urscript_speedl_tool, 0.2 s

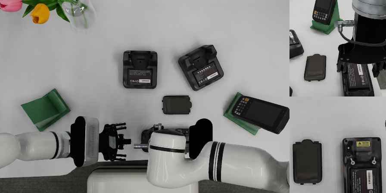R 38 810 -43, 0 100 0, 1 0 -100, 57. L -45 780 -39, 71 71 0, 0 0 -100, 0. Camera 878, 0 99 10, 100 0 0

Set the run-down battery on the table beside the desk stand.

speedl(in_tool([0.007, -0.001, 0.010, 0.00, 0.00, 0.00]), a=5) # right
rq_move(19) # right
speedl(in_tool([0.000, 0.000, 0.000, 0.00, 0.00, 0.00]), a=5) # left
rq_move(255) # left
